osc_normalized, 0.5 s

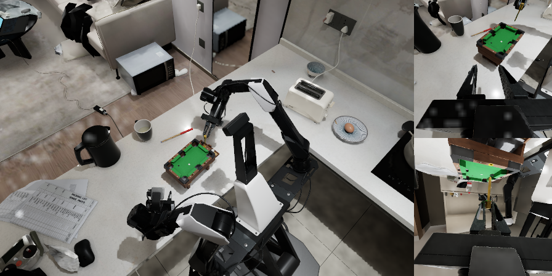R 335 -38 201, -25 86 -45, -95 -30 -3, 12. L 260 278 190, 60 -69 -41, -75 -66 1, 42. Camera -158 469 1154, 41 -42 -81, -72 -69 0

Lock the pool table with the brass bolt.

[0.011, 0.011, -0.079, 0.015, 0.051, -0.013, 1.00, 0.000, 0.000, 0.000, 0.000, 0.000, 0.000, 0.17]
